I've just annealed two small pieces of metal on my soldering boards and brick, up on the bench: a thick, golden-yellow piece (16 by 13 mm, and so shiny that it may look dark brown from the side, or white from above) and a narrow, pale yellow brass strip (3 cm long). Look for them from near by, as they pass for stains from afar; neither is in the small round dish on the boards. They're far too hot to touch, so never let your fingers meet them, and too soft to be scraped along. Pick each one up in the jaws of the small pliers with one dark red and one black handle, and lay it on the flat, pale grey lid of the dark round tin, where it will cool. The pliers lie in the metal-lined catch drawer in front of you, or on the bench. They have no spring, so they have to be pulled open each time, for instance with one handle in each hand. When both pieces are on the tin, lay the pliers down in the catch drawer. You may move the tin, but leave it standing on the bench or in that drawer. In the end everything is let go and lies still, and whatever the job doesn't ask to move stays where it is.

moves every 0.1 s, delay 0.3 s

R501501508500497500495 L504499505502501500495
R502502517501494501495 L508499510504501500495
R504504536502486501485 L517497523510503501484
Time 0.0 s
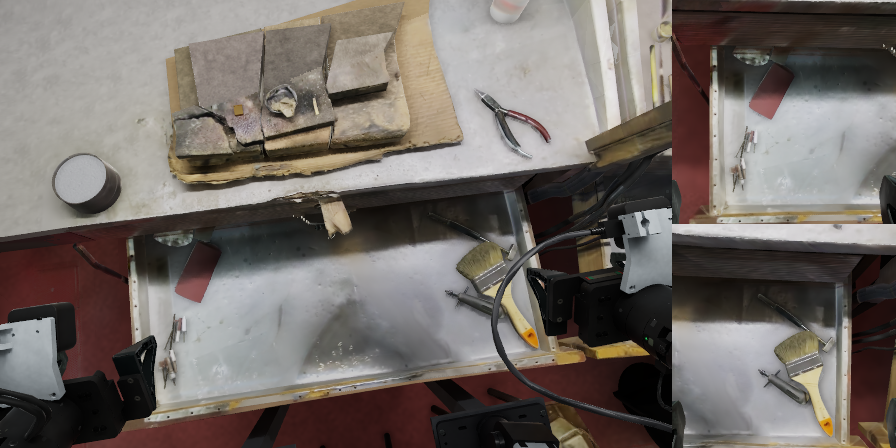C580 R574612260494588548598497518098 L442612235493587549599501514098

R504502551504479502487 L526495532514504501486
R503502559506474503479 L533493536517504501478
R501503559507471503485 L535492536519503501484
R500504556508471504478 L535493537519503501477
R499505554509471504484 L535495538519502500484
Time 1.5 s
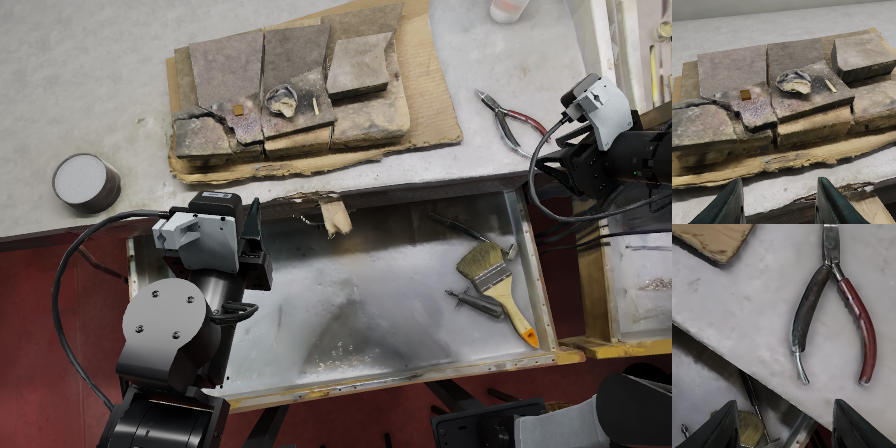C580 R581631303465585539574500567046 L477612279507540592600502492036

R499495505503498502500 L502499501
R499495504503498502500 L502499501
R499495503502499502500
R499496503
R499498502
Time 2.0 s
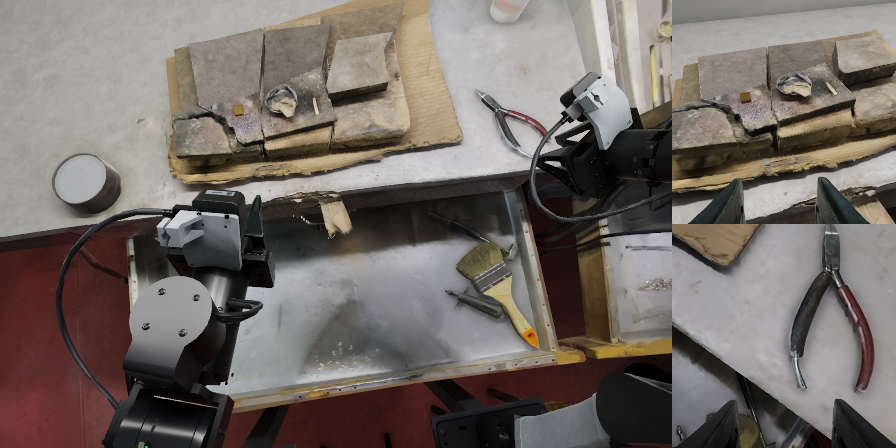C580 R581631303464584539573499569046 L478612279506539592600503492036

hold
hold
hold
hold
R498505503
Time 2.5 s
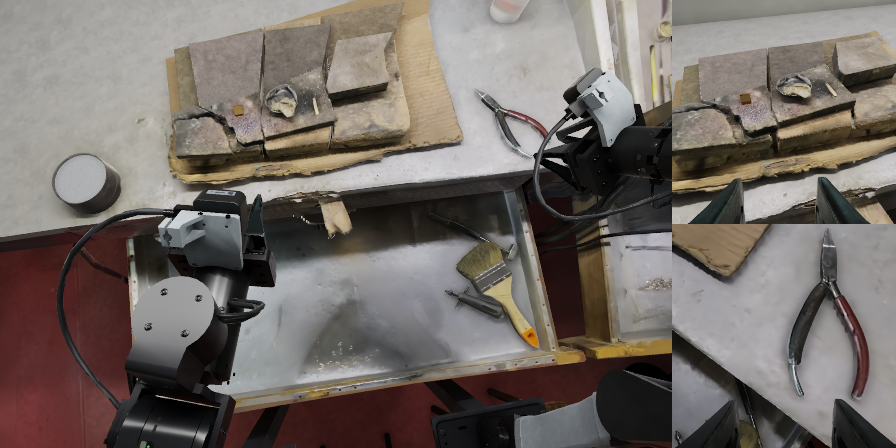C580 R581630304462583541572499569046 L478612279506539592600503493036

R496509507500501500500
R492518513500503500500
R489527515498504500500
R486537511495505501500
R485540510494505500500
R489539504494505500500
R493535500494504499500
R495528497494503499500
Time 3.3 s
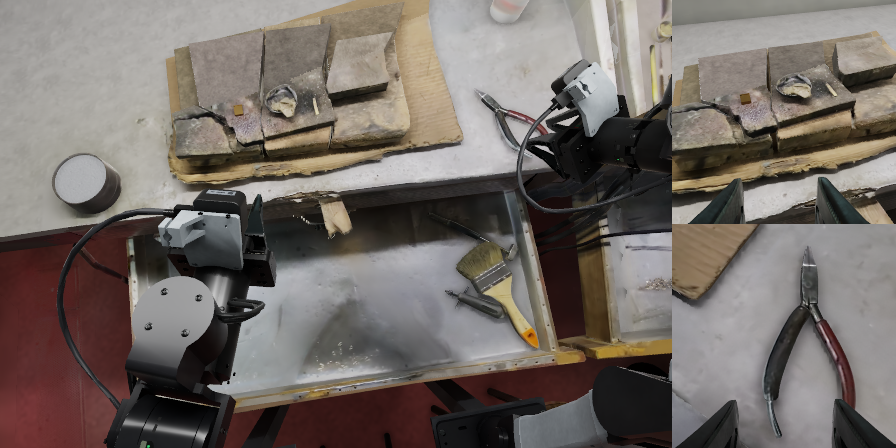C580 R579635312463581546574495567046 L478612279506539592600503493036

R496520496496502499500
R496515497497501499500
R496513495496501499500
R496509496497501499500
R496509496497501499500
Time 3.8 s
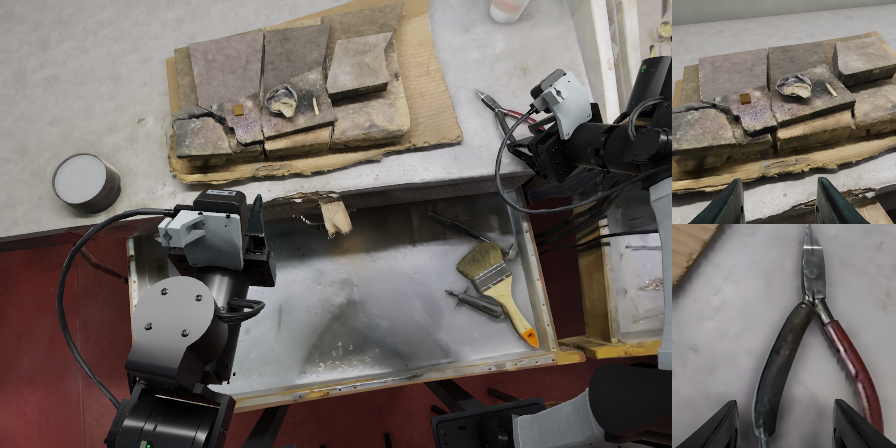C580 R578644313464582545575497566046 L478612279506539592600503493036

R496509496497501499500
R496509496497501499500
R496507497
R498503498
R499503498
R499503497
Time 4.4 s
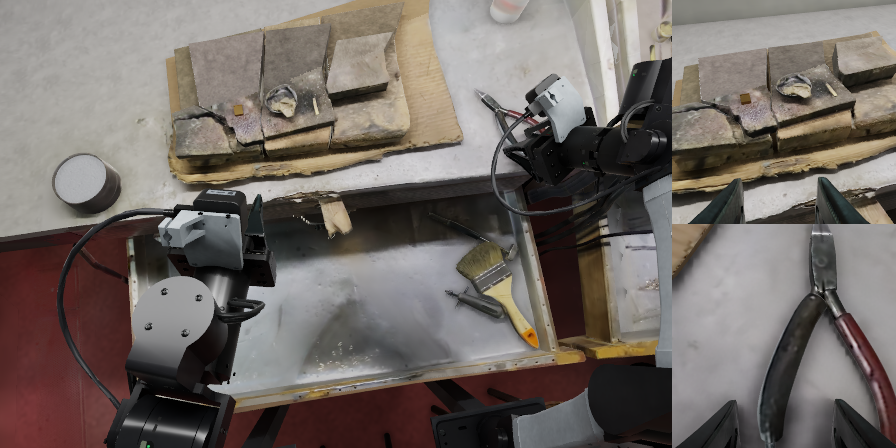C580 R577646313464582544576499565046 L478612279506539592600503493036

R499503497
R499503497
R499503498
R500503498
R500503498
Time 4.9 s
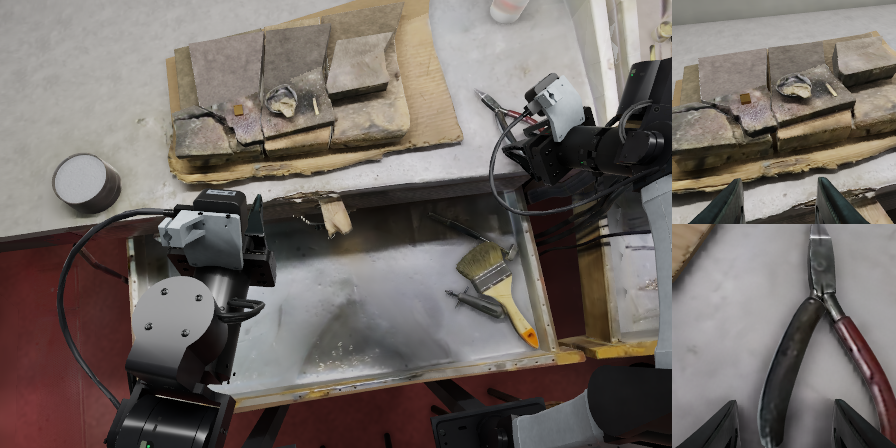C580 R577646313464582544576498565046 L478612279506539592600503493036

R500503498
R499502499
R499502499
R500502500
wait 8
R500502500500500500474
R500503500500500500474
R503503501500501499468
R507503501500502498479
R507502501500502498486
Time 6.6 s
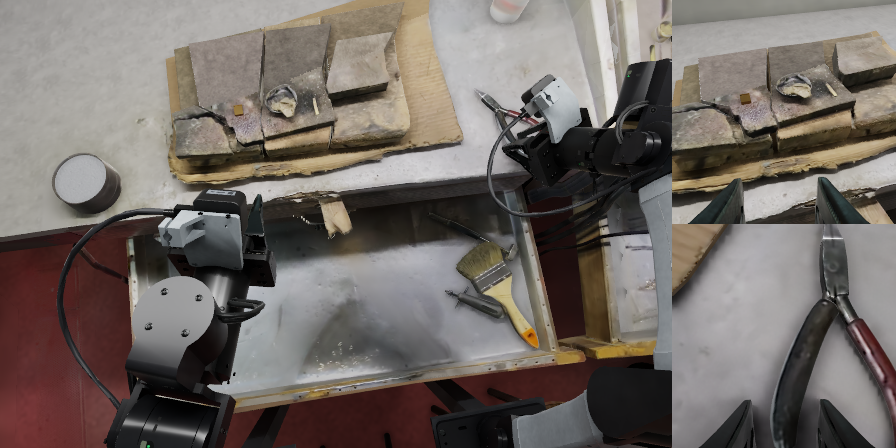C580 R575646312463582543575500566026 L478612279506539592600503493036

R507502501500502498487
R507502501500502498487
R507502501500502498487
R507502501
R507502501
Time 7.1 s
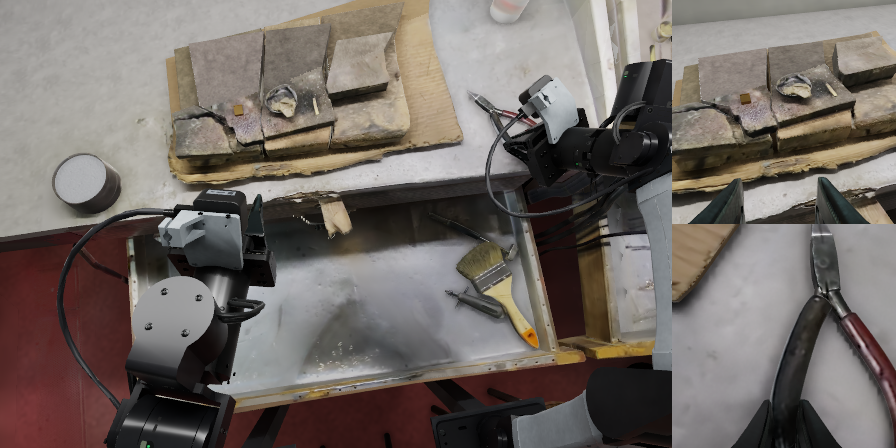C580 R575646312462582543575500566013 L478612279506539592600503493036

R507497500 L503501498499502494500
R506492499 L507502495497503488500
R502480496 L514504489494506474500
R497468493 L520505483492509462500
R488459487503501499490 L523504479491510453500
R479451484506501501490 L526500476491511449500
R466444476509500503490 L530495476491512447500
R458439469511500504490 L531495476490513447500
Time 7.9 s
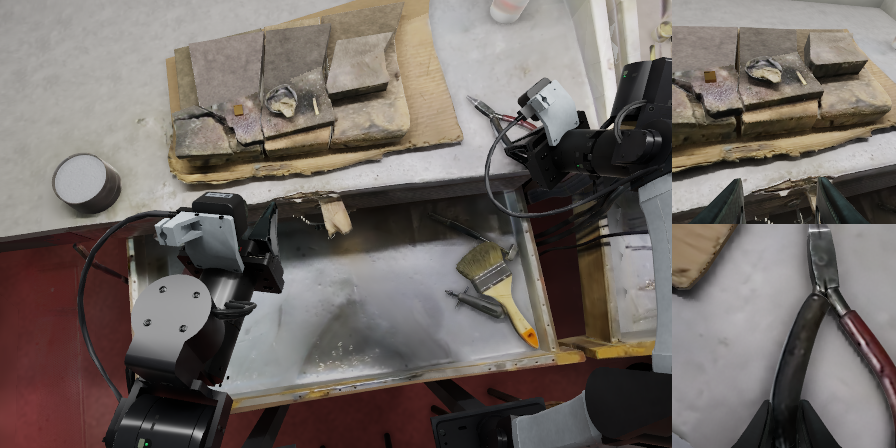C580 R574646309464585539575502566013 L483615277521542588597478488036

R451439463512501505490 L530496477489513450500
R441441459513499508490 L529497478488512453500
R443448459512501508490 L525497481488511459500
R447453459510503508490 L522498483488510463500
R447457459509504508490 L521498487489509468500
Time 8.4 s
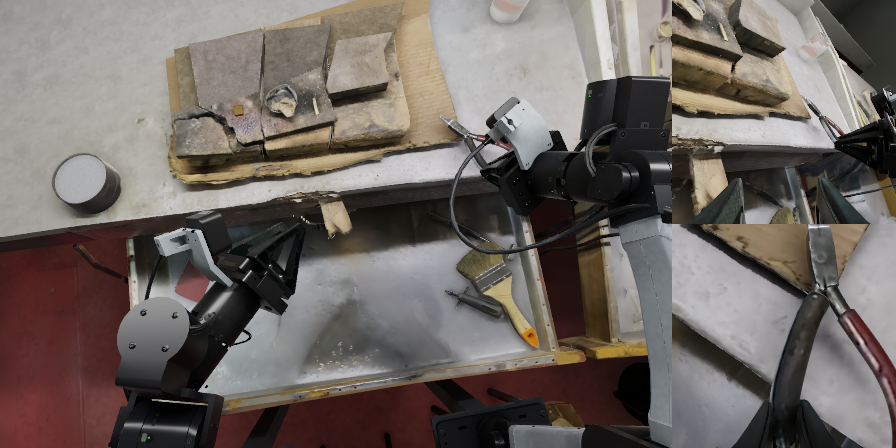C580 R558637296465586537573501568013 L494616270554527579563424483036

R448458459509504509490 L520501490489508472500
R449456459509504509490 L521504496489507477500
R450454460508505509490 L521507501489506481500
R463456471508506509490 L516506504491504487500
R477459482507507509490 L511504504493502492500
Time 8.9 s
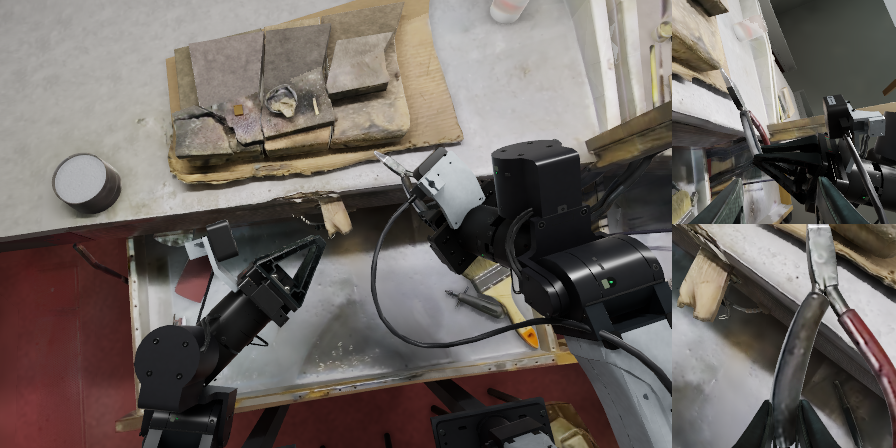C580 R533630278462584539570498572013 L501613266569506572524404485036

R493463495507507509490 L505501503496501496500
R498464500507506509490 L502498502
R500464501507504509490 L500497502
R499464500508502509490 L500496501
R498463500508501509490 L500496501
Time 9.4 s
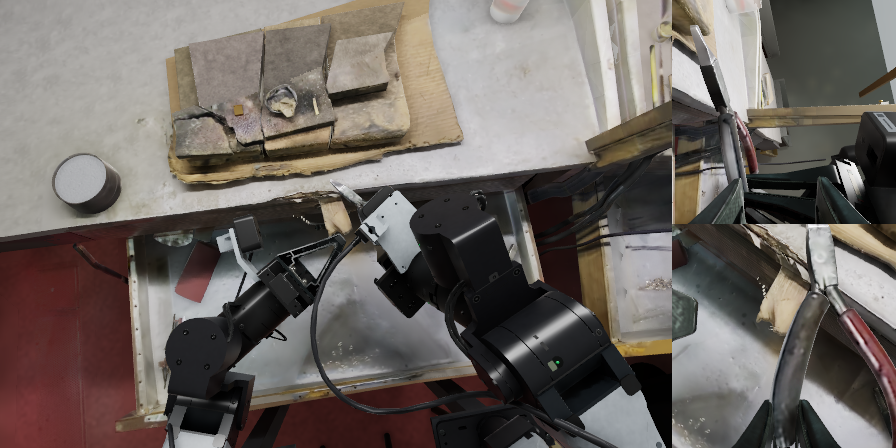C580 R520626268462583541571498570013 L507616267573504568511401494036

R498464499508501509490 L500496501
R498467500507501509490 L500496501
R498476501505500506490 L500496501
R497488502502500504490 L500496501
R498498501 L500496501
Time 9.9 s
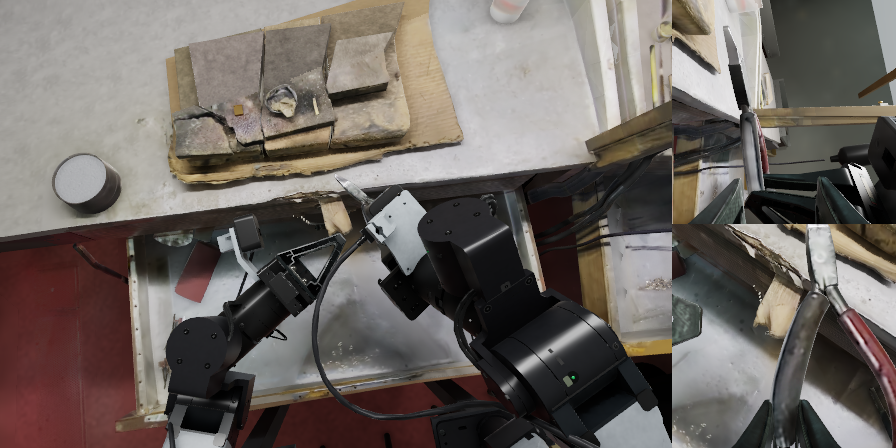C580 R520622268461581545573497568013 L507616267573503568510401494036

R498501501 L500496501
R499502501 L500496501
R500502501 L500496501
R500502501 L500496501
R500502501 L500497501
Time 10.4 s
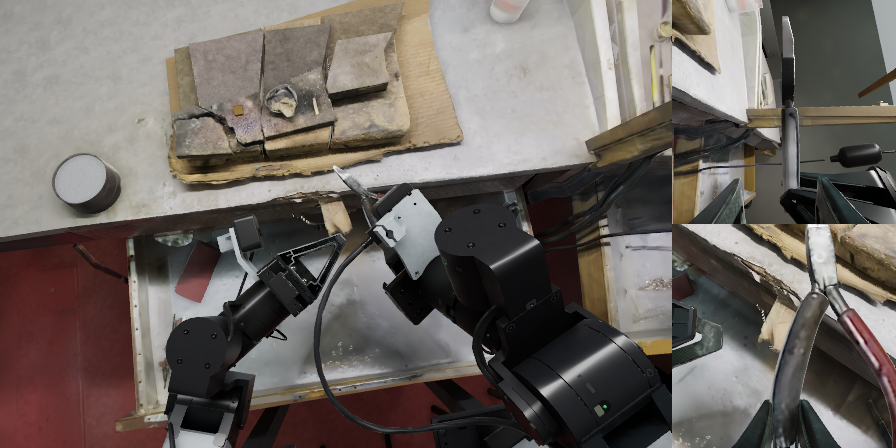C580 R520617268458577548573498568013 L507616267573503568510401494036

R500502501
R500502501
R500502501
R500502501
R500502501
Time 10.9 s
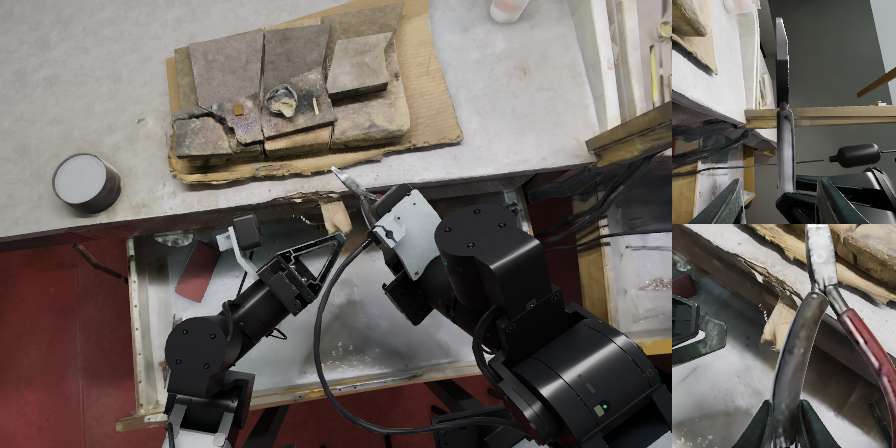C580 R519617268457577547573499568013 L507615267573503568510401493036

R500502501 L503499504
R500502501 L506499508
L513498515
L517499520
L517499521
L515500520
L510500515
L506500511
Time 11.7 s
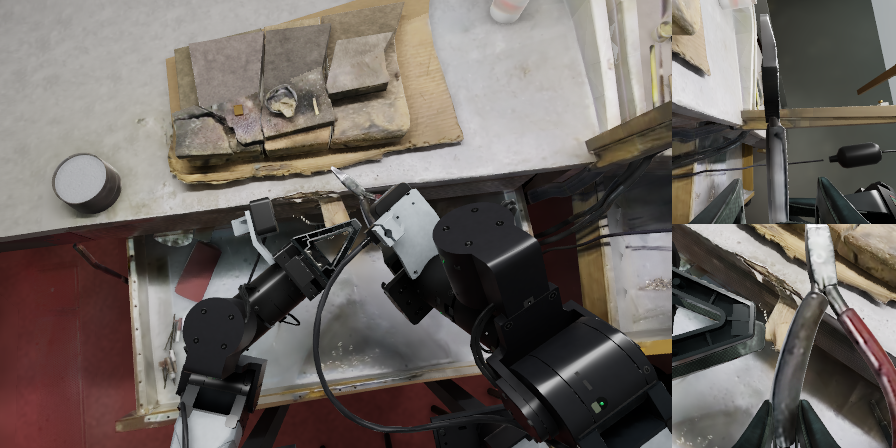C580 R519617268457577547573499568013 L513614272575503566510401493036

L501500506500497500494
L500500504500498500494
L499500502
hold
hold
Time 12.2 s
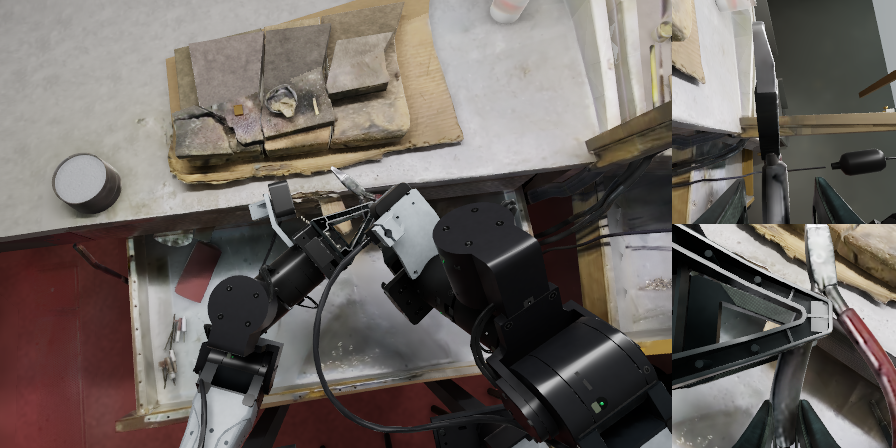C580 R519617268457577547573499568013 L517614277574503567510401493032

hold
L499501501500499500469
L500501501500499500469
L500500500500500500489
L500500499500500500489
L500500499500500500489
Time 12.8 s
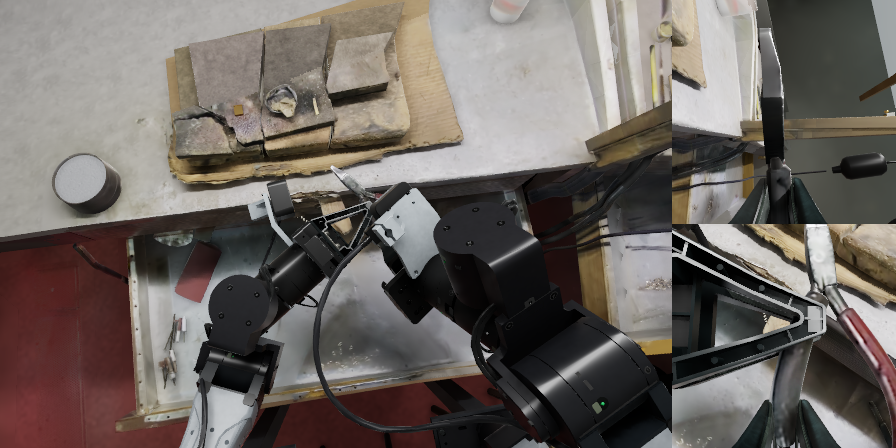C580 R519617268457577548573499568013 L517615277573503568510401494012

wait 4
R500501499500500499522
R500501499500500499522
R500501499500500499516
hold
hold
hold
R503494498499500501500
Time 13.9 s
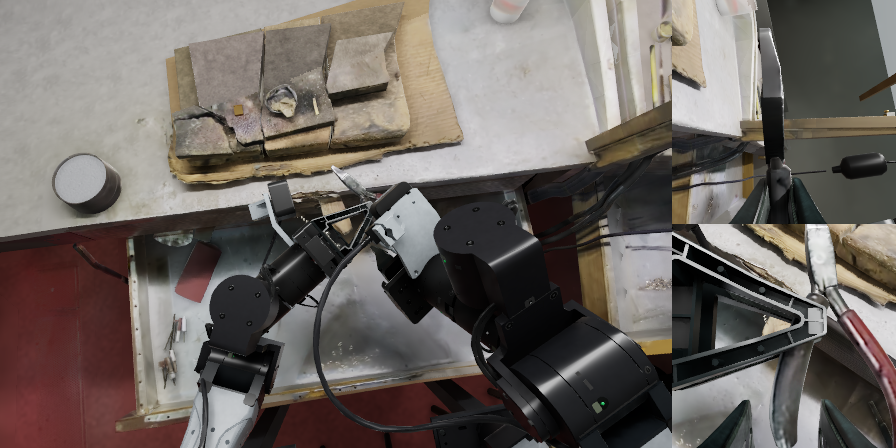C580 R519617268457577548573499568033 L517615277573503568510401493011

R504488497499501502500 L498500499
R504476495494504513500 L492500498500503500490
R504469495488508523500 L486501496499506499490
R501473492483510531500 L482501494499508499490
R495477488481510536500 L479501493499509499490
R491482485481510538500 L481502491499511499490
R491491482478510538500 L482502490499512499490
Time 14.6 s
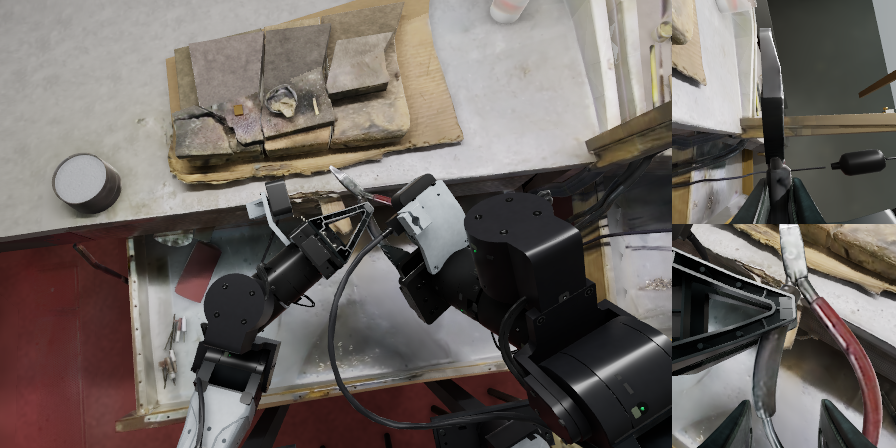C580 R522613268453576545577511563033 L515615277575503566510401493011

R490498481477510539500 L482503490498512499490
R490502481477510539500 L481504490497513499490
R490505480476509539500 L481504491497513499490
R491507481475509538500 L481504493497513499490
R491512482474509538500 L481501493498513499490
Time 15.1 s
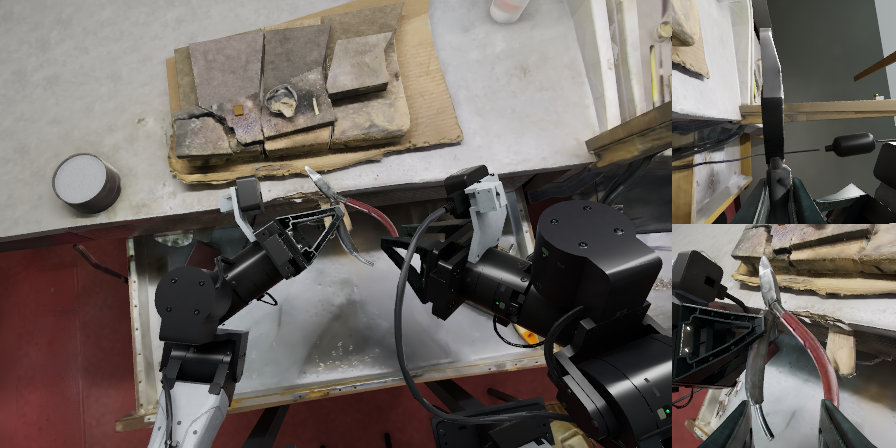C580 R520608268428553545570555546033 L506614275581502559508401492011

R491516484474510537500 L480499493499513499490
R489522487474510537500 L479498493499513499490
R485527490474511537500 L479499493498513499490
R489528495475510529500 L483499494499511499490
R493527501478509520500 L487500494499509499490
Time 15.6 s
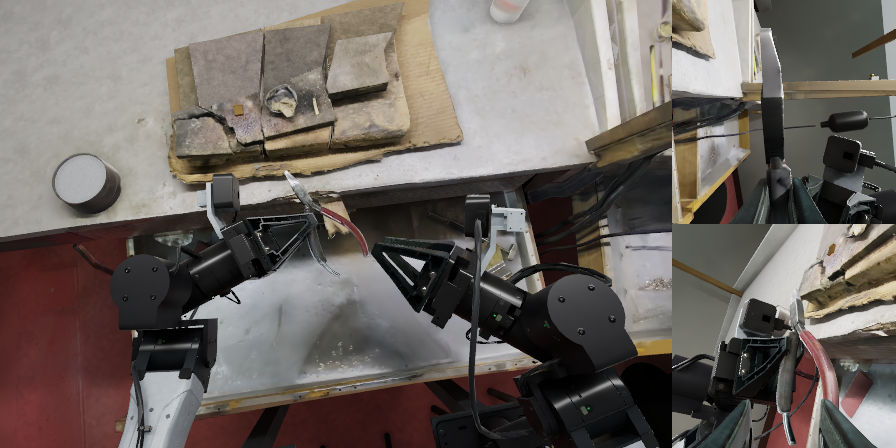C580 R516609265415516551535589530033 L498615273587502549506400493011

R498520505484507511500 L492500496498507499490
R500514504490505506500 L494499498499505499490
R502509501494503503500 L495498500
R501507499497502501500 L495499502
R500508498 L494500503
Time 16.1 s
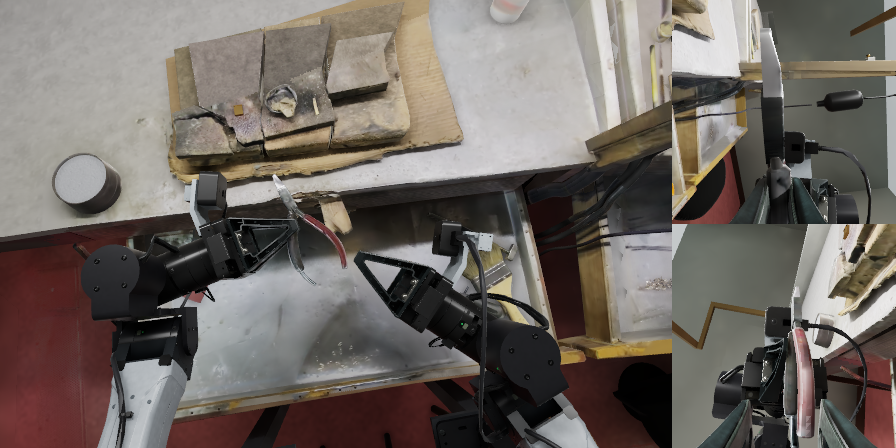C580 R511615263417499556506599511033 L493615271592501539504400494011

R499507497 L494499503
R500505497 L495499502
R500502498 L497499501
hold
R500498499
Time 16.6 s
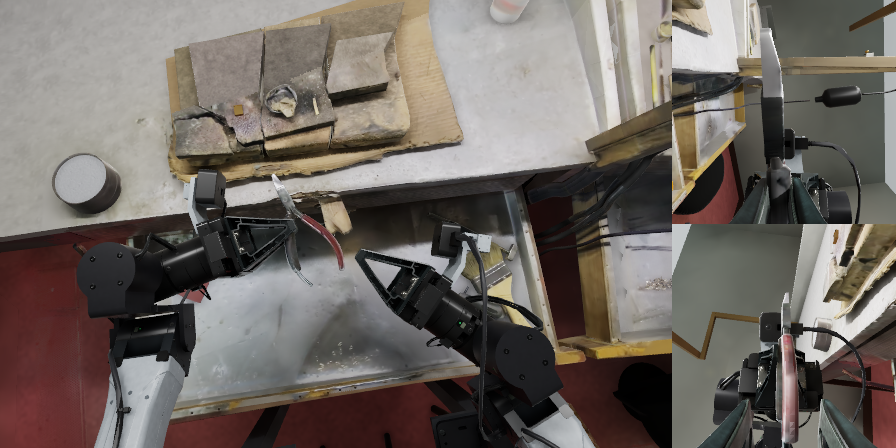C580 R511617264419500558504600507033 L492615271593501538503400494011

R500498499
R500498499
R500498499
R500498499
hold
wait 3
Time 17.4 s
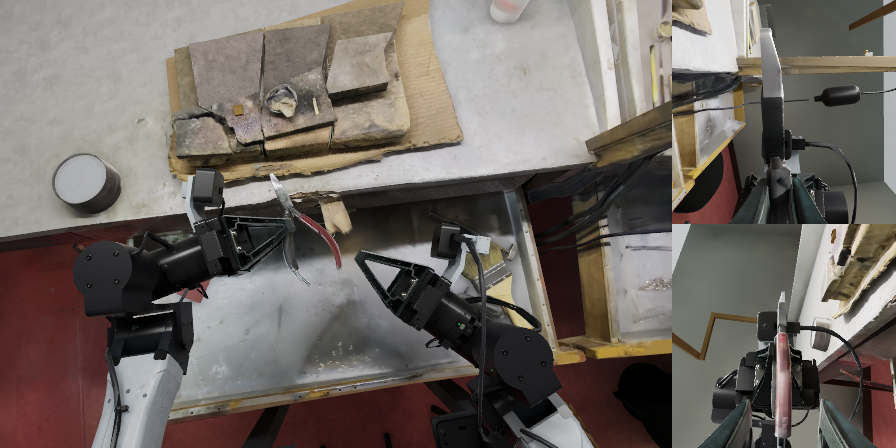C580 R511617263419500558504600507033 L492615271593501537503400494011

R495500503
R490500507
R480500514
R473499520
R472492522
R475489522502502501500
R482489518502502501500
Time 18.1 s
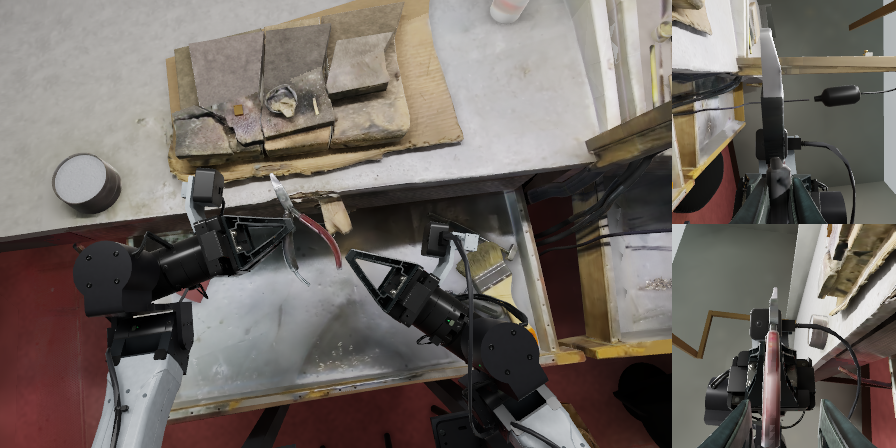C580 R507619265418501557505600506033 L492615271593501537503400494011

R487490515
R492491511
R495491508
R496492506
R496492506
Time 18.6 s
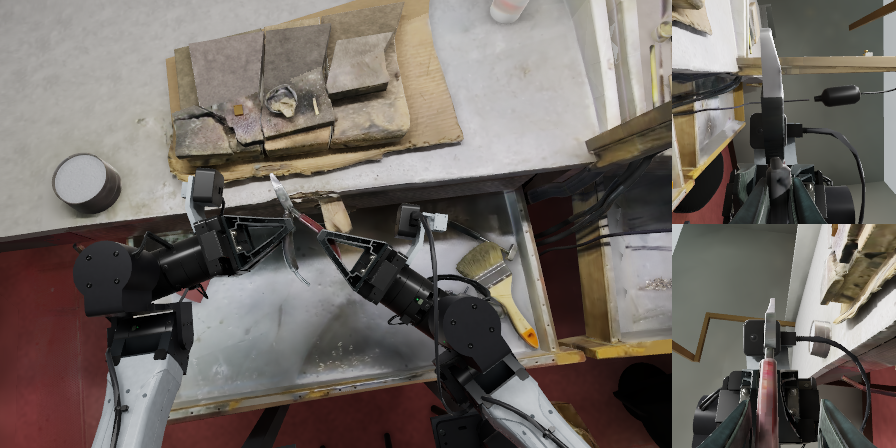C580 R499619270418501558505600505033 L492615271593501537503400494011

R496492506
R496492506
R497494504
R499497503501501500466
R499499501501500500466
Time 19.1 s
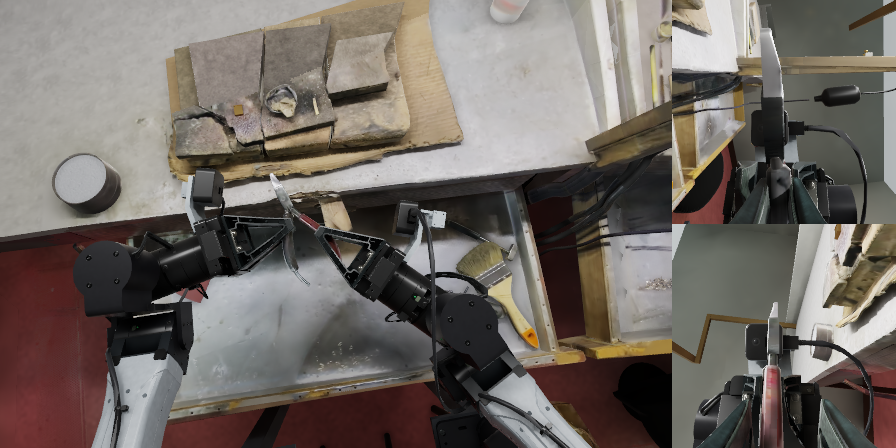C580 R499618271419500558505600506033 L492615271593501537503400494011

R500499501500500500490
R500499501500500499492
R500499501500500499492
R500499500500500500492
hold
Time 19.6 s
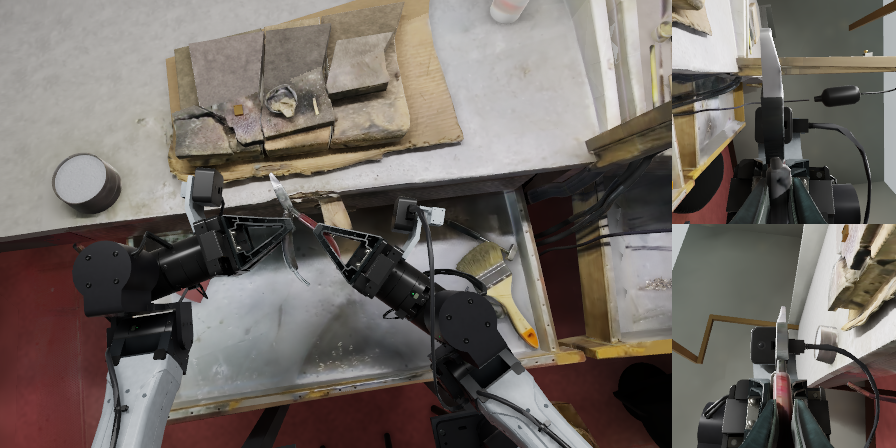C580 R498617272419499558504600507009 L491615271593501537503400494011

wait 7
L501501500500500500523
L501501500500500500523
L501501500500500500517
hold
hold
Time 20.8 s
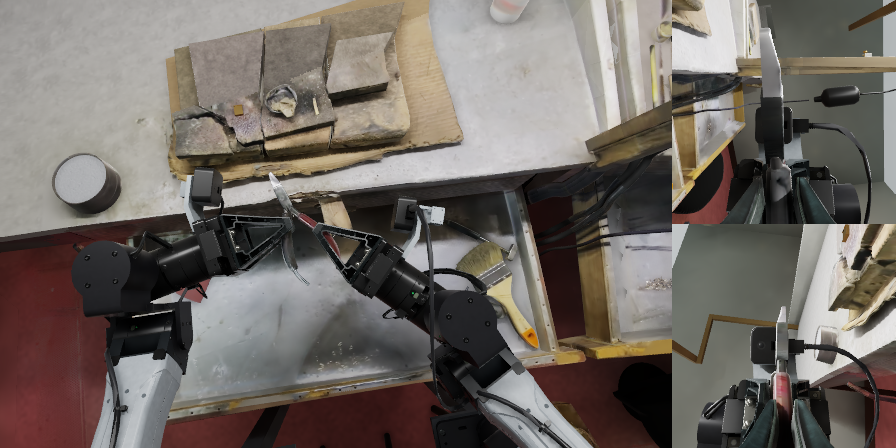C580 R498617272419500558504600507009 L491614271593501537503400494025

hold
R500500501 L492501496499499501500
R499500501500501500492 L484500493
R493501507497504499492 L471493494501494511500
R486501513494507498492 L461484495504489520500
R481496518494509499492 L463468503523489534500
R482493522494511499492 L468460514534489543500
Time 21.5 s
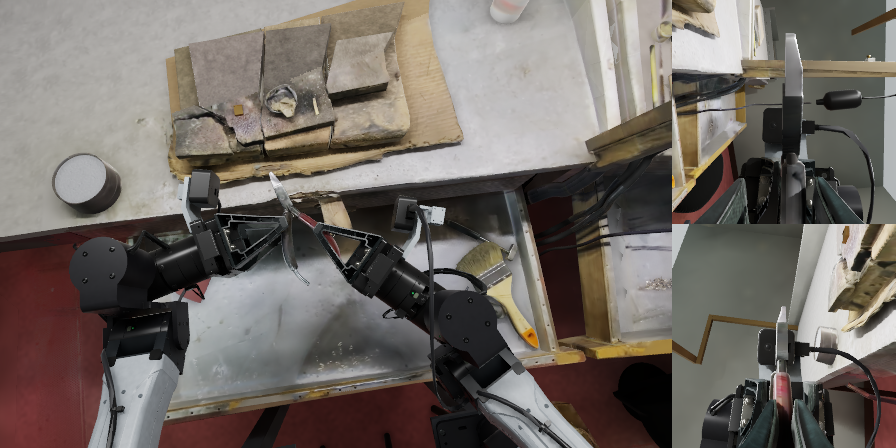C580 R498617272419501559505600506009 L489618272592505539503400505033

R482497524492512499492 L474469521530489545500
R482498524491513499492 L475481524521487544500
R482498524491513500492 L476488526516486542500
R482497524491514500492 L478493529513486541500
R482498525491514500492 L480502530510486539500
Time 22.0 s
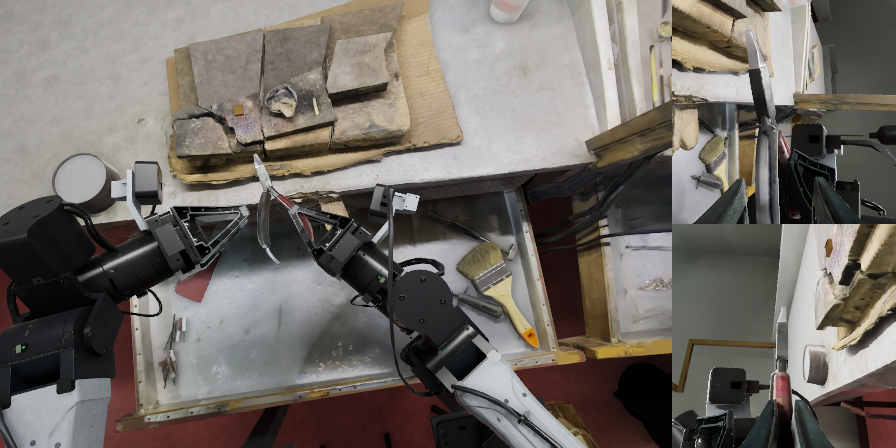C580 R490618279426511566511599496009 L477612275578532554537407501033

R482499525492514500492 L478507530509485538500
R481500525492514500492 L476512529509485538500
R481503525491514499492 L475512530510485538500
R485504521493511500492 L478516522508488531500
R490505516495509501492 L481523514504490524500
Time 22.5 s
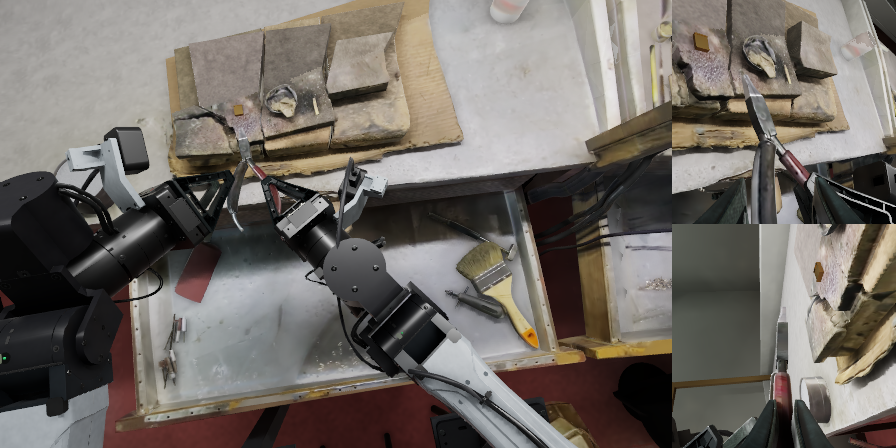C580 R481618288437522574513597482009 L471611286547551572577436495033

R496504510497507502492 L488530504499493515500
R497503505498504502492 L496527500497496509500
R498502503498502502492 L503523498498498504500
R498501502 L506521498
R498501501 L508522496
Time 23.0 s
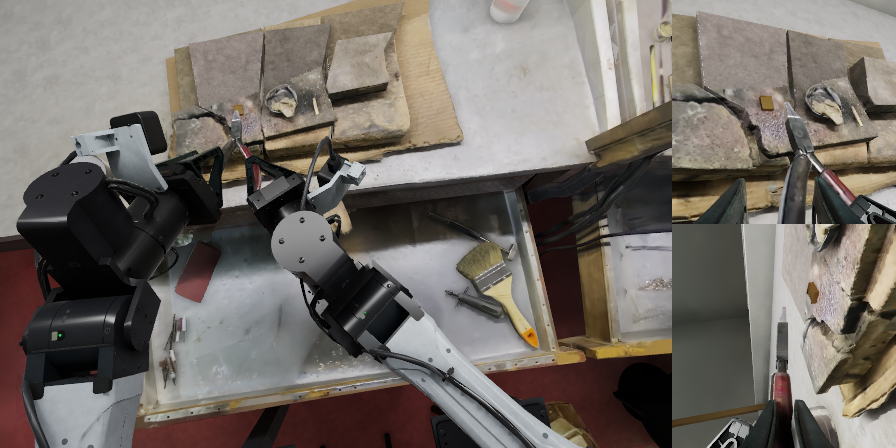C580 R477619294446529579513596474009 L465617295521553582594465499033

R498498501 L507521494497499501500
R498494501 L504517493496500500500
R499491500501499503492 L503515492496501499500
R501490501501494505492 L499514493496506498500
R503491503501490506492 L494516494497511497500
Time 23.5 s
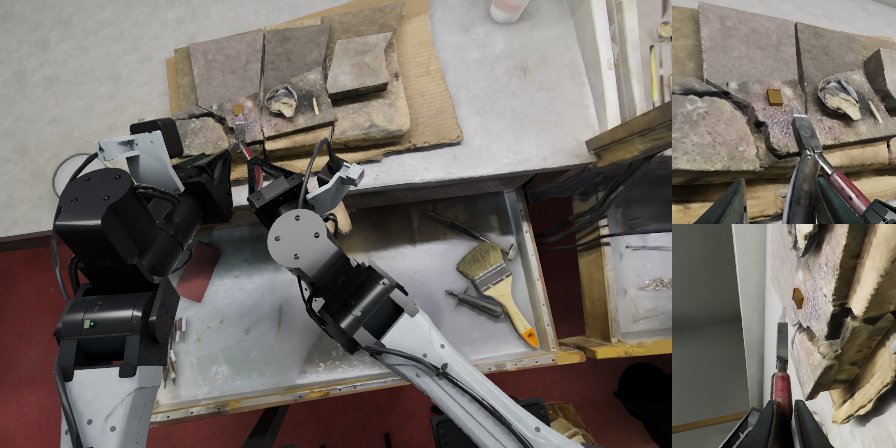C580 R477622295448532579514595472009 L466622296518552584595468499033

R504492502500485507492 L496516496497516496500
R508494504500483507492 L496518497496518496500
R511496504500483506492 L499520499495519496500
R512496504500483505492 L500521499495520495500
R512496503500483506492 L500519499496520495500
